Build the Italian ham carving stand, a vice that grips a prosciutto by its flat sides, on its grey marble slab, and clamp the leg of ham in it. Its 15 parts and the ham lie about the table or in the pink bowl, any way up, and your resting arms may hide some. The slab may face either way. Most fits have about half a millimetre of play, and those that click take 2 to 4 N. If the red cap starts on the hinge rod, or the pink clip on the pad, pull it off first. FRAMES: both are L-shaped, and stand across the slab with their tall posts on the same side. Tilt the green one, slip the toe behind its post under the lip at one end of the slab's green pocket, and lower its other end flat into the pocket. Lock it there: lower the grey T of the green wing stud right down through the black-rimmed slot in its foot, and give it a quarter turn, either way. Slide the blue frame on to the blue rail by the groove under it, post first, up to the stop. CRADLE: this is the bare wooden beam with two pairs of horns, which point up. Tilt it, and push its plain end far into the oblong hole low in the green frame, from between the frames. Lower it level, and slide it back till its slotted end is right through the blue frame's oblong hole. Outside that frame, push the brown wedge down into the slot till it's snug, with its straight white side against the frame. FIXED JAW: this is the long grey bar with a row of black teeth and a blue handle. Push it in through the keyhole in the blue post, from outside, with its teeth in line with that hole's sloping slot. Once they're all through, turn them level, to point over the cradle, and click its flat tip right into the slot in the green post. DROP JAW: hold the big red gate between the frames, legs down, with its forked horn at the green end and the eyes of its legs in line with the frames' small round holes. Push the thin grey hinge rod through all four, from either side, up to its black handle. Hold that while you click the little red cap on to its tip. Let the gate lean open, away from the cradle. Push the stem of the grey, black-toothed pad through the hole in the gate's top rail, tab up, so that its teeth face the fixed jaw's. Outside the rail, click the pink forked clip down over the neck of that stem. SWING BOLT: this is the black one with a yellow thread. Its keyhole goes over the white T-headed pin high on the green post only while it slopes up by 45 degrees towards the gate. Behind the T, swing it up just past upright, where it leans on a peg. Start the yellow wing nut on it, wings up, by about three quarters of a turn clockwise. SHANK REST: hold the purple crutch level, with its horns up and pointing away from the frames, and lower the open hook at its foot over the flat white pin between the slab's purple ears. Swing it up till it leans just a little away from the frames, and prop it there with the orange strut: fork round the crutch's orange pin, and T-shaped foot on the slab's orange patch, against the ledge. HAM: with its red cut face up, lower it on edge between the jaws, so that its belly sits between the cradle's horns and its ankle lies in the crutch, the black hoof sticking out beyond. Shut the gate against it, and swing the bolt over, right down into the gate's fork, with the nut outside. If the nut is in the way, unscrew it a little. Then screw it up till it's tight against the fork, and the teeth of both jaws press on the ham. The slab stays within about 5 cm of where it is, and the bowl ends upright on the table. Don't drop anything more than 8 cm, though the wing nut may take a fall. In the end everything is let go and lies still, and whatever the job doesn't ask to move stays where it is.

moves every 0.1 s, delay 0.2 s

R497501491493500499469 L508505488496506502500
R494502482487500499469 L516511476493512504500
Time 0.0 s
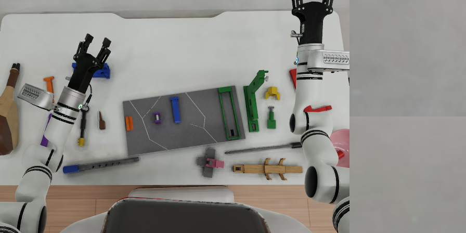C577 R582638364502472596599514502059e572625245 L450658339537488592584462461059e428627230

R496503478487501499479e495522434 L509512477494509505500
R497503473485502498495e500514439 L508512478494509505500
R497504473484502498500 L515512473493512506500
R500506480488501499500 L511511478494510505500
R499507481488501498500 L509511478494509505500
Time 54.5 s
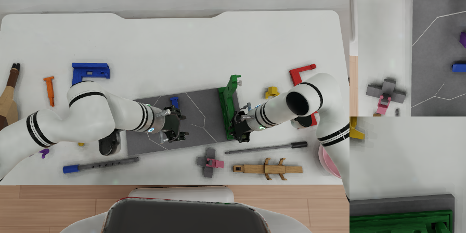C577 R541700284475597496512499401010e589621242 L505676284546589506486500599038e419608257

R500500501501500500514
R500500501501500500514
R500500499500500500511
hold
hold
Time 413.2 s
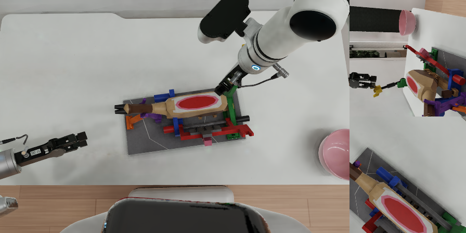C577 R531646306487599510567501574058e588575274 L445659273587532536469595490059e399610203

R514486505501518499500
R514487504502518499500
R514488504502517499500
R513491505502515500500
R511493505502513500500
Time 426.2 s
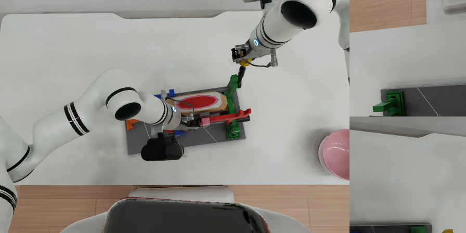C577 R543654322499598520599498517028e587578274 L513687284543590500410543500000e431610260

R507501470 L498502501
R507505470 L498502501
R507508471 L497502501
R506511472 L497502501
R506513472 L497502501
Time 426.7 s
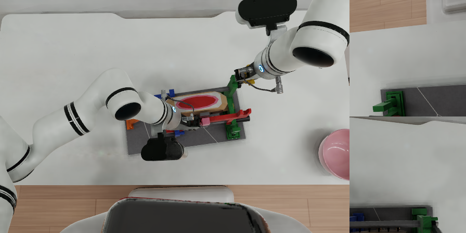C577 R544654309498598520599498517028e593579271 L513687284543590500410543500000e431610260

R506516474 L498502501
R505519476 L498502501
R504521478 L497502501
R503523479 L497502501
R502518486 L498502501
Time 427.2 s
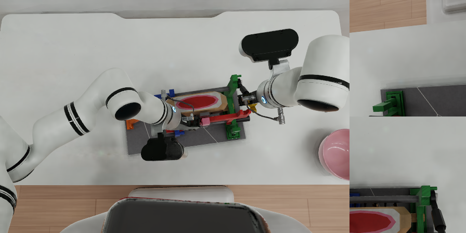C577 R547662297499598520599498517028e598584266 L513687285543590500410543500000e431610260

R501512491 L498502501
R501509494 L497502501
R501510494 L497502501
R501510495 L497502501
R500510495 L498502501
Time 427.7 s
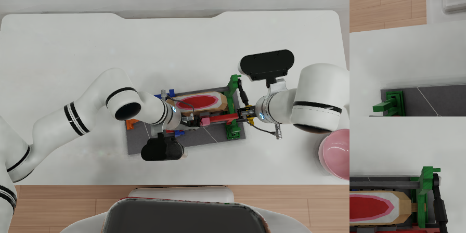C577 R548669292499598520599497517028e600589263 L513687285543590500410543500000e431610260

R500510496 L498502501
R500510496 L497502501
R500510496 L497502501
R500511497 L498502501
R500507498 L498502501
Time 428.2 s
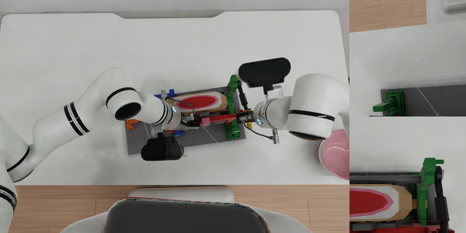C577 R548674290499598520598497517028e600592262 L513687285543590500410543500000e431610260

R500506498 L497502501
R500507498 L497502501
R500507498 L497502501
R500507498 L498502501
R500508498 L498502501
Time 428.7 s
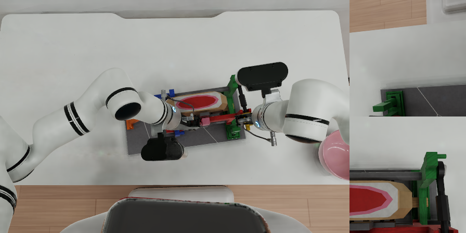C577 R548677290499598520599497517028e600594261 L513687285543590500410543500000e431610260

R500508498 L497502501
R500504499 L497502501
R500502499 L498502501
R500502499 L498502501
R500501498 L497502501
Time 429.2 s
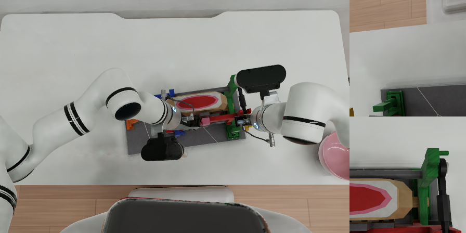C577 R548679289499598520598497517028e600596260 L513687285543590500410543500000e430609260

R500501498 L497502501
R500501499 L498502501
R500501498 L498502501
R500501498 L497502501
R500501499 L497502501
R500502499 L497502501
R500501498 L498502501
R500501498 L498502501
R500501498 L497502501
R500501498 L491485491499499500500
R500501499 L485467481498498499500
R500502499 L487468483494494495500
R500501498 L491479490491489492500
R500501498 L493487494489486491500
R500501498 L496489494488486490500
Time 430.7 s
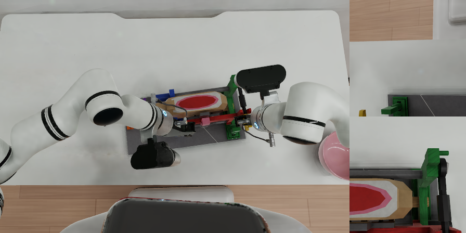C577 R548680289499598520598497517028e600596260 L509677279547588497412547492000e423608258

R500501499 L496489497488486490500
R500501499 L495489498489485490500
R500501498 L494489501489485490500
R500501498 L494489501489485490500
R500501498 L493488504490484491500
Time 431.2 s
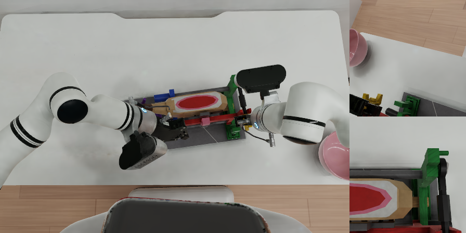C577 R548680289499598520598497517028e600596260 L507671277563577494427556461000e415612248

R500501499 L491489505490484491500
R500501499 L491488506491485491500
R500501498 L489488507490484491500
R500501498 L487488509491484491500
R500501498 L486489510491484491500
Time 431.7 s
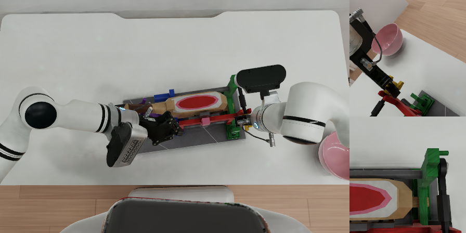C577 R548680289499598520598497517028e600596260 L504665279576565500451557434000e409615237

R500501499 L484490511491483491500
R500501499 L482490512492483491500
R500501498 L479492512492483492500
R500501498 L478492512492483492500
R500501498 L476492513492482492500
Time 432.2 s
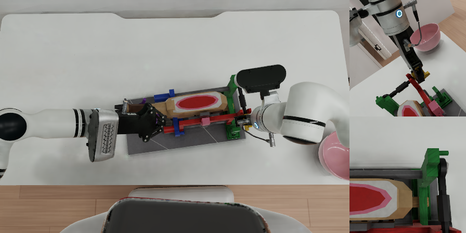C577 R548680289499598520598497517028e600596260 L496660284583553514482551416000e406616225

R500501499 L475493513492482492500
L472494513493482493500
R500501498 L470495513493482493500
R500501498 L468496512493482493500
R500501499 L466498511493482493500
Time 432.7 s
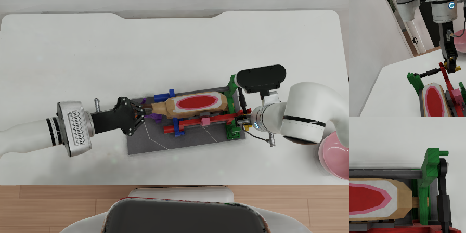C577 R548680289499598520598497517028e600596260 L484656291583545534516539409000e405617212

R500501499 L463499510493482493500
R500501498 L462500509493482493500
R500501498 L476500506496489496500
R500501498 L476501504496489496500
R500501499 L469501505495486495500
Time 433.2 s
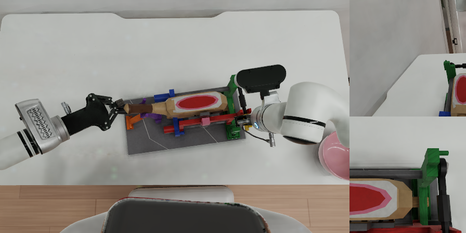C577 R548680289499598520598497517028e600596260 L467655296575541552546525415000e406616200

L473502505496488497500
R500501498 L474502503496488497500
R500501498 L468502502496486495500
R500501498 L470502502496488496500
R500501499 L471504500496488497500
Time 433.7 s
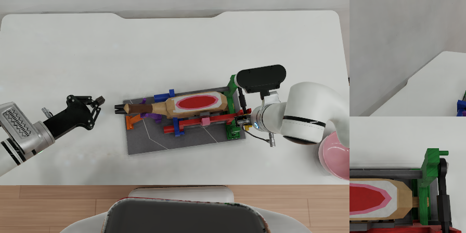C577 R548680289499598520598497517028e600596260 L454656297566540564564515425000e407615193

L469504500496488497500
R500501498 L468504499496488497500
R500501498 L482502500498493498500
R499501499 L486502499499494499500
R500501499 L485502499498494498500
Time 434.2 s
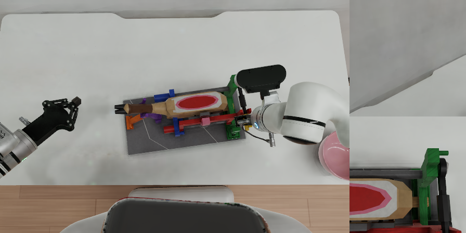C577 R548680289499598520598497517028e600596260 L440658298555541573578507438000e409613187

R500501498 L483503499498494498500
R500501498 L486502499499495499500
R500501499 L488502499499495499500
R500501499 L491501500499496499500
R500501498 L492500500499497499500
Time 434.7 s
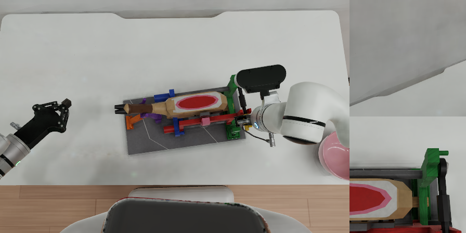C577 R548680289499598520598497517028e600596260 L434659297549542576583503445000e411613185

R500501498 L491500500499497500500
R500501499 L490501499499496500500
R500501499 L492501499
R499501498 L496500500
R499501498
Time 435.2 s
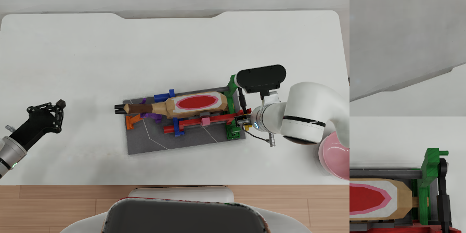C577 R548680289499598520598497517028e600596260 L430660297545543578586501449000e411612184

R500501499
hold
R499501498
R499501498
R500501499
R500501499
R499501498
R499501498
R500501498
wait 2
R500501499499500500514
R500501499499500500513
R500501499500500500510
hold
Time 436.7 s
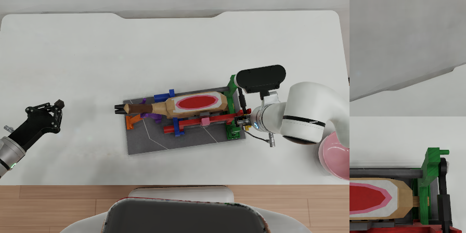C577 R548680289499598519598497517034e600596260 L429660297545543579587501450000e411612184

hold
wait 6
R500485497
R500471494
R501463495
R503463495
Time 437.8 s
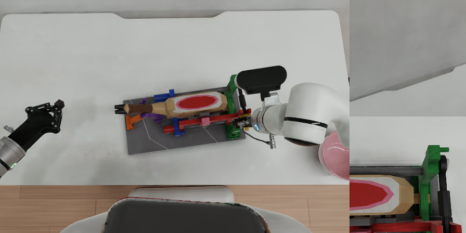C577 R547677288499598519599498517040e601595260 L429660297545543579587501450000e411612184

R515477505504499501500
R528491516509499503500
R537499519510501504500
R537498518510500505500
R538497516511500505500
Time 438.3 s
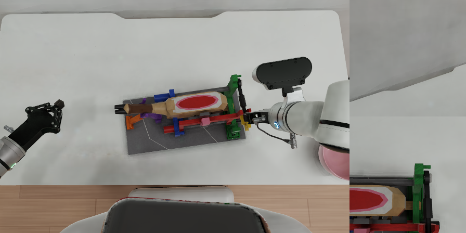C577 R553665290494596527598500519040e608588255 L429660297545543579587501450000e411612184

R539498515511501505500
R539496510510500505500
R541494508510500505500e517474443
R542494506510501505500
R541491503511501505500
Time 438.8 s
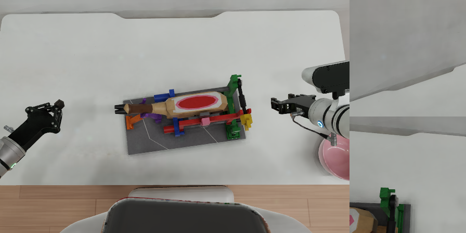C577 R569662299483588545597506524040e623582228 L429660297545543579587501450000e411612184

R539488502512501506500
R535489500510502505500
R533490498512502506500
R532489498514501505500e495447523
R529491500509504504500e496462525
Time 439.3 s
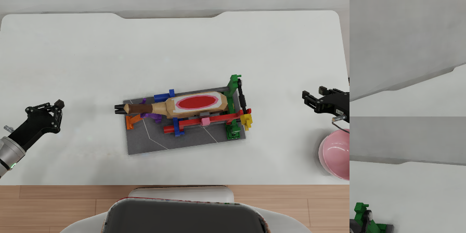C577 R584657301473574561595510529040e626568209 L429660297545543579587501450000e411612184

R502500496514495499500
R490516490518499501500
R487531478513506505500
R483529479511505503500
R480525483511504502500
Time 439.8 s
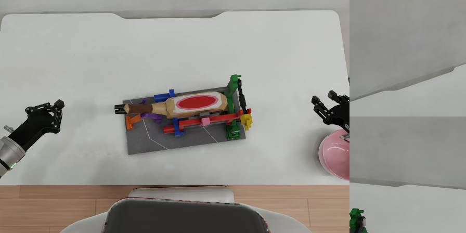C577 R590660297471556577595507530040e625568207 L429660297545543579587501450000e411612184

R478524481510504501500e478550468
R475521479510504501500e474546471
R475519479510504501500
R485512487506502501500
R484508487506502501500
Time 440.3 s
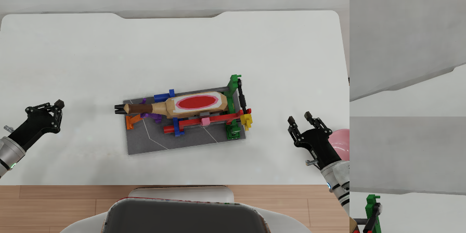C577 R579671288475540588597503525040e616593191 L429660297545543579587501450000e411612184

R480508484510503500500
R471514476510503500500
R483508487506502500500
R483505487506502501500
R480505482510503500500
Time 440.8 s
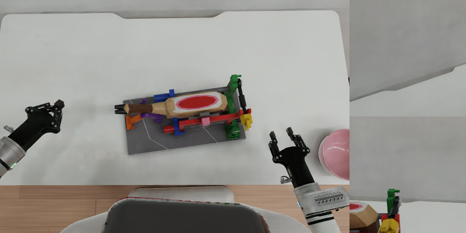C577 R568676279478527594597500522040e604607186 L429660297545543579587501450000e411612184

R472508477510503500500
R482505486506502500500
R486503489505502500500
R488502489506502500500
R484503489505502500500
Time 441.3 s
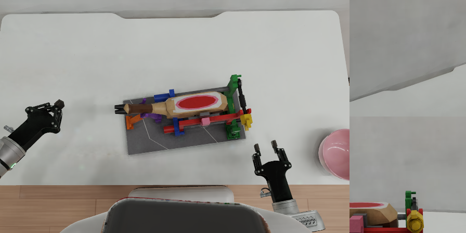C577 R560678272482513598598497518040e590618184 L429660297545543579587501450000e411612184

R488502492504501500500
R491501493504501500500
R493501494503501500500
R493501496503501500500
R494501496
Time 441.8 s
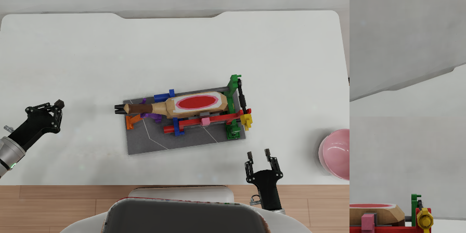C577 R555679267485506599599496515040e579624186 L429660297545543579587501450000e411612184

R493501496502500500500
R494501496502500500500
R496501498
hold
hold
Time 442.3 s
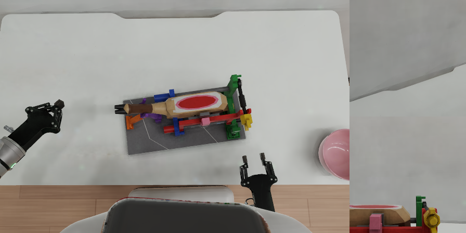C577 R551680265486502599599496514040e572627189 L429660297545543579587501450000e411612184

hold
R499498515501501499500
R496495530500501498500
R496493536
R499495531500500499500
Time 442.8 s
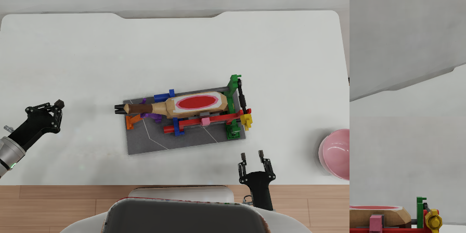C577 R550679269486502599599495514040e572627190 L429660297545543579587501450000e411612184

R500498521
R498498518
R499499517500500499500
R500499516
R500500513
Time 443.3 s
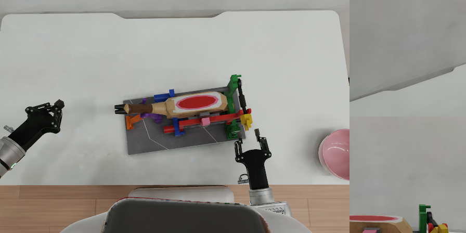C577 R548677281487501599599493513040e577627191 L429660297545543579587501450000e411612184

R500499511499501499500
R500500506
R501500505
R502502505
R501501505
